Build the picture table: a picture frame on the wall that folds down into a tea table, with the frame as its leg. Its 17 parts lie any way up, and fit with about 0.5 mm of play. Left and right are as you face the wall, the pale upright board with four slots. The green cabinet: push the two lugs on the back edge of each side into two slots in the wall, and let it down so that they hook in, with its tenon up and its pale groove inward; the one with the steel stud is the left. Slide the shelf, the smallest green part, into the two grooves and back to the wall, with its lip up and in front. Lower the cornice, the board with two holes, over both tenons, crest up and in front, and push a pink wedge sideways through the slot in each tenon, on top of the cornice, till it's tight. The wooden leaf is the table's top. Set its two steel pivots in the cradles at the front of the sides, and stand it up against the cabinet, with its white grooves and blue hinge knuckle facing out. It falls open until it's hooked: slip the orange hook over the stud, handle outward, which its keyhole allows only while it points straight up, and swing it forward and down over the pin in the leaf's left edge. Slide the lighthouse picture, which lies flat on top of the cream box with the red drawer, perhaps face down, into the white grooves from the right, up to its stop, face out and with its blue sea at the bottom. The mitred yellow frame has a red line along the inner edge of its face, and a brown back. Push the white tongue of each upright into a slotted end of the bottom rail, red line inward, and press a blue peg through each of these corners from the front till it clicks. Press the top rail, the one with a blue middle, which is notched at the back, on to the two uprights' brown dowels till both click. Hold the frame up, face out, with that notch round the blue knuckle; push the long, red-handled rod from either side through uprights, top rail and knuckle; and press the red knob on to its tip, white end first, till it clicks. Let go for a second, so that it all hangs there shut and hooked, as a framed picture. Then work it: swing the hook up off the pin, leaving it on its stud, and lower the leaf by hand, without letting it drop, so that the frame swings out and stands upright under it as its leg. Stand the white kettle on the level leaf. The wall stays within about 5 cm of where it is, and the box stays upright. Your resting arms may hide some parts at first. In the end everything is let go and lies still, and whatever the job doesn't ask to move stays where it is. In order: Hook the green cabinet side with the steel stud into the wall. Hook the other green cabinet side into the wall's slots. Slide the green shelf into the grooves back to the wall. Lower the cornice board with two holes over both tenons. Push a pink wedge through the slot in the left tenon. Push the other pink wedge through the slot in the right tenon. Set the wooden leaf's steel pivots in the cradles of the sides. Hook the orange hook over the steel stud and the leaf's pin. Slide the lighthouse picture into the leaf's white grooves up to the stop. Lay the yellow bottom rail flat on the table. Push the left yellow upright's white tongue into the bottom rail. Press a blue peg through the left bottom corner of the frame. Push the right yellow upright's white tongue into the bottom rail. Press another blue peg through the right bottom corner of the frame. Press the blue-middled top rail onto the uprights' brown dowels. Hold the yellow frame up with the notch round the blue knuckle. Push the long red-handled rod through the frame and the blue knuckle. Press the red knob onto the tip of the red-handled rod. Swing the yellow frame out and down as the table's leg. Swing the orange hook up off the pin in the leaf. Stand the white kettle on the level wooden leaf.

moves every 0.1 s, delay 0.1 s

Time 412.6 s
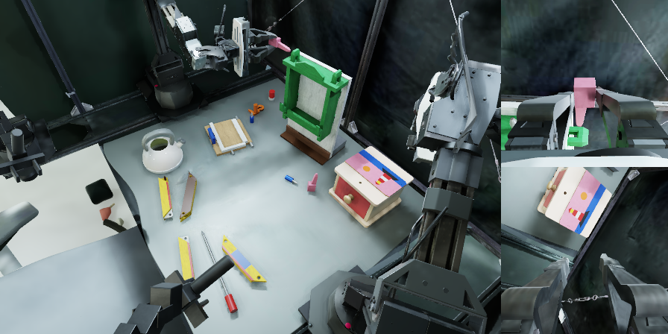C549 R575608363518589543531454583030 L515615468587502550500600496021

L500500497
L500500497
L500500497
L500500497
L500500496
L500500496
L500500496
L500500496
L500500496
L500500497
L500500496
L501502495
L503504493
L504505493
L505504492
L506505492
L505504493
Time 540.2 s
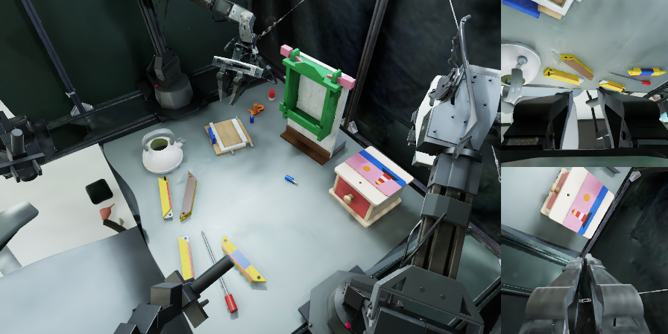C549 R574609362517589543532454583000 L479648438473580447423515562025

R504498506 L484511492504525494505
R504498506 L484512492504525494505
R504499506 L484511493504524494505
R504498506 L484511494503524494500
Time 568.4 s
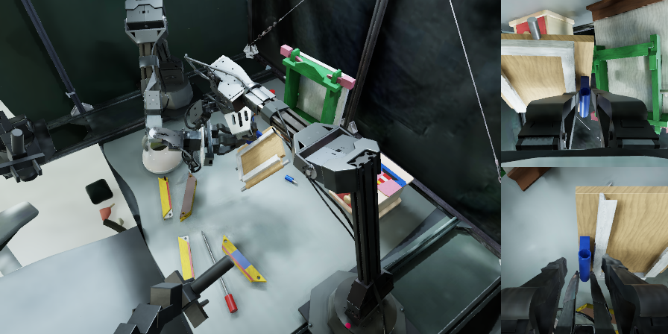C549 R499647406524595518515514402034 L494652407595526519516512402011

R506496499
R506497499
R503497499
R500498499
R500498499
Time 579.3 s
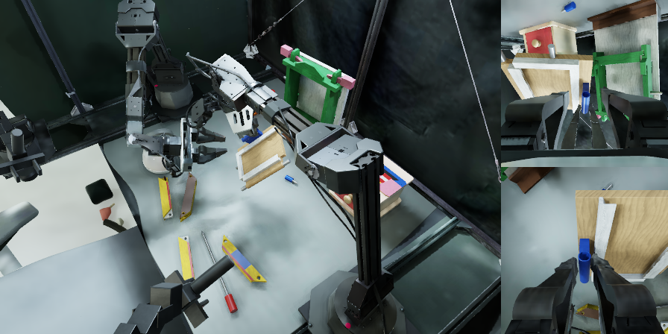C549 R500646406524596518514515402012 L481655405595526518516511402033

L500501501
hold
hold
L500501502
L500502501
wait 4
L486496498
L472492496
L460489492499500500500
L466492489
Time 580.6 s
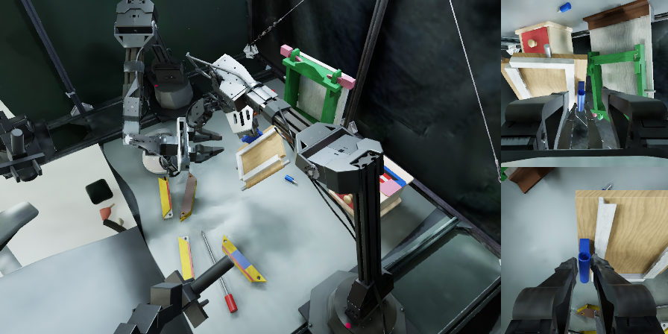C549 R500646406524596518514515402012 L475654405595525520518511402033

L468489493494501505500
L467485498490500510500
L468481499489500510500
L465478500486501512500
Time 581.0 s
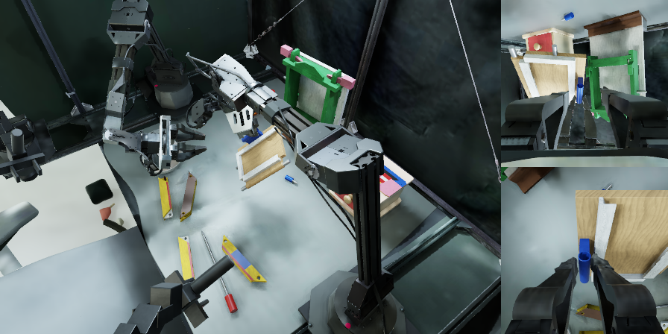C549 R500646406524596518514515402012 L465651404592534519518506402033

L465477502483500514500
L464475503482500516500
L464476503482500517500
L463476503482500518500
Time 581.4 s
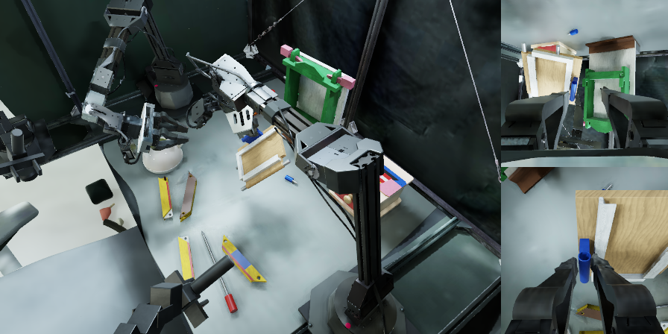C549 R500646406524596518514515402012 L454645406585551513520492402033

L463476504482501518500
L463476504482502519500
L463475504483502519500
L463474505483502520500
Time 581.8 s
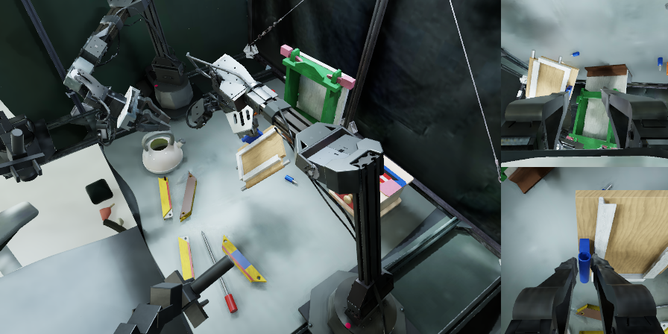C549 R500646406524596518514515402012 L443638409572569502523479405033

L462474505483503520500
L461474507484503520500
L461473508484503520500
L461471510485504521500
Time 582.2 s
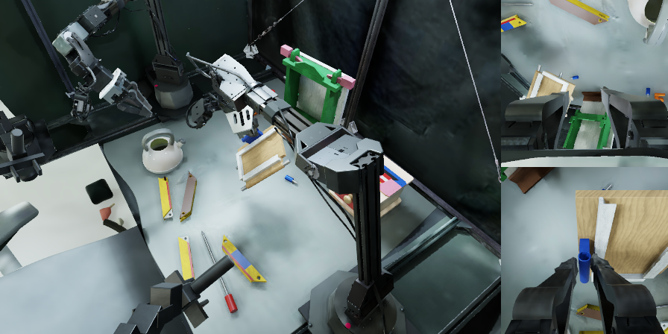C549 R500646406524596518514515402012 L432631412555583489528469409033

L461470510485505521500
L461470512486505521500
L462469514487505521500
L464468517488505522500
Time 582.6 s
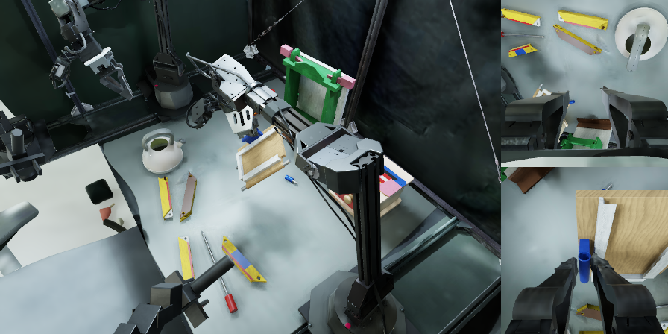C549 R500646406524596518514515402012 L421622418534591474533463413033

L465467519488505522500
L468466523488506522500
L469466526488507522500
L482471529490507520500
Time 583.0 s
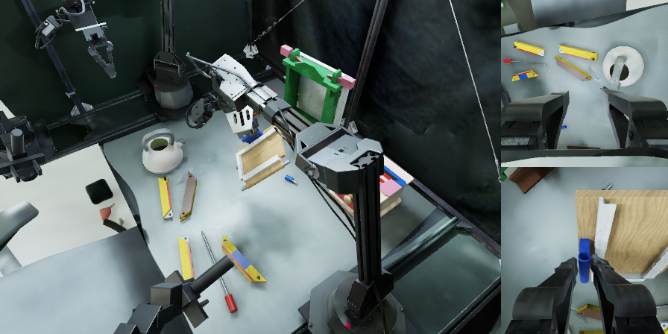C549 R500646406524596518514515402012 L412611426509592461539461417033

L493478531492506517500
L500485526494505513500
L507495519497503508500
L509504513499502503500
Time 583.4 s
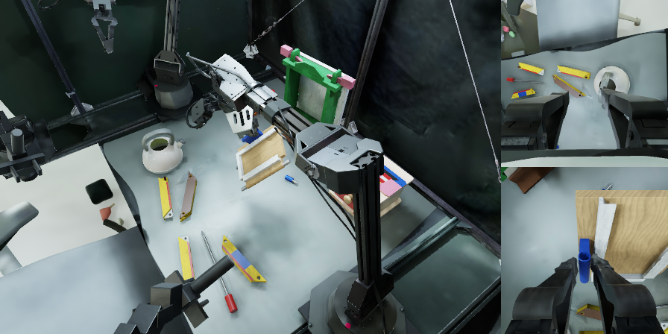C549 R500646406524596518514515402012 L412604437493588454541460418033

L510506509
L507506506
L506506504
L504505503
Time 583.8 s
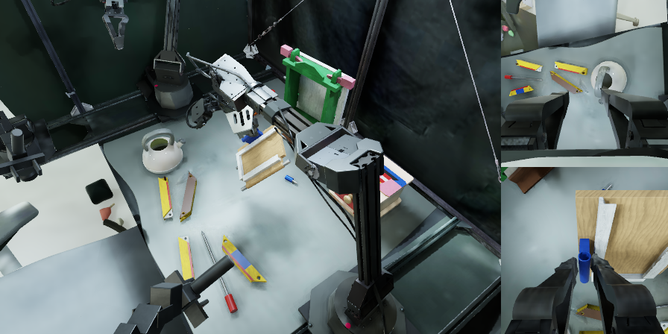C549 R500646406524596518514515402012 L416606441493588453541460418033

L503504501
L503504501
L503504500
L502505501
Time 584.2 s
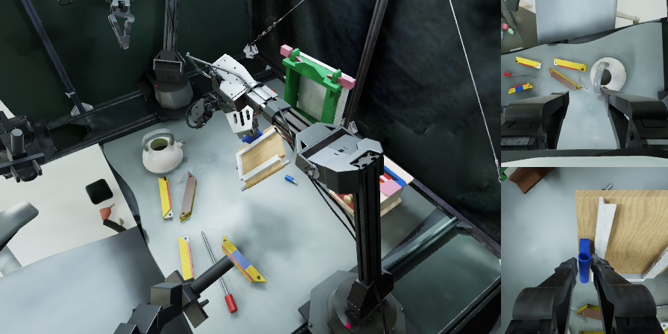C549 R500646406524596518514515402012 L419606443493588453541459418033

L500504499
L498503497
L497503496
L497503496
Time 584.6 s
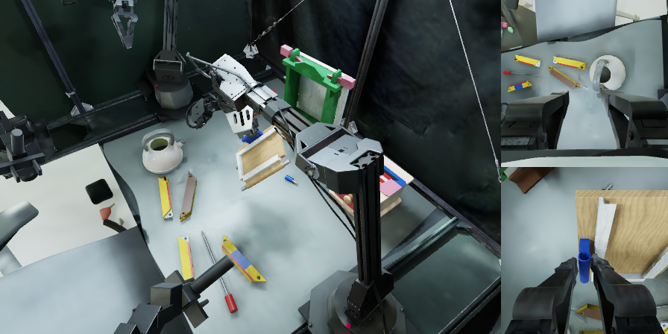C549 R500646406524596518514515402012 L420607444493588453541460418033

L496502495
L497502496
L496502495
L496502495
L496502495
L497502495
L496502495
L496502495
L496502495
L496502495
L496502495
R511496503506505496490 L496502495
R522493504512510492490 L496502495
R528490506516512490490 L496502495
R529489506517511489490 L496502495
